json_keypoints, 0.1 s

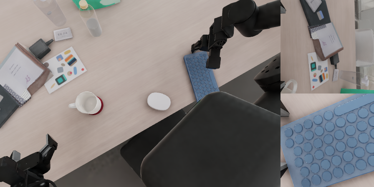R 218 -421 6, 2 -1 -100, 75 66 1, 79. L 357 332 207, 79 -19 -58, -25 -97 -2, 107. Camera 158 31 833, 13 -11 -99, -66 -75 0
{"right": {"points": [216.3, -419.2, 126.4, 180.9, -453.2, 6.2, 255.7, -387.9, 6.7]}, "left": {"points": [261.9, 355.6, 276.2, 341.4, 271.0, 206.0, 373.1, 393.4, 208.4]}}

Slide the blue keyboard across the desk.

{"right": {"points": [205.6, -415.9, 125.2, 168.1, -447.9, 5.2, 243.1, -384.1, 5.1]}, "left": {"points": [261.9, 355.6, 276.2, 341.3, 270.9, 206.0, 373.1, 393.4, 208.4]}}
